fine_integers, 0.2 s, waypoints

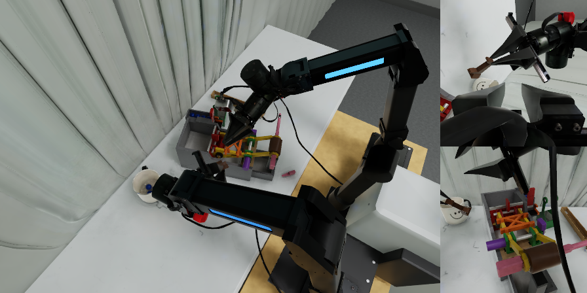R 390 106 283, 15 89 -43, 8 43 90, 24. L 375 159 220, 12 -81 -57, -69 35 -63, 9. Camera 192 420 874, 30 -42 -86, -83 -56 -1
39008,10609,28317,2247,25756,16207,2435,37529,15937,21966,10444,-23691,12984,948

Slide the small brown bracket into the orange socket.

38419,10590,27474,-1993,24854,14082,2328,38068,15896,22042,13114,-20753,11824,0
